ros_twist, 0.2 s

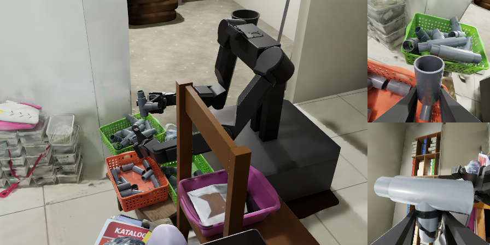R 474 -52 290, 56 75 36, 8 39 -92, 36. L 554 34 142, 14 -84 -52, -93 -30 22, 28. Camera 859 1489 1279, -28 -78 -56, -94 34 0

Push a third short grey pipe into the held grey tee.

right_twist: {linear: {x: 0.000, y: 0.000, z: 0.000}, angular: {x: 0.00, y: 0.00, z: 0.00}}
right_gripper: {position: 0.001}
left_twist: {linear: {x: -0.151, y: -0.200, z: 0.063}, angular: {x: -0.89, y: 0.39, z: -0.49}}
left_gripper: {position: 0.000}
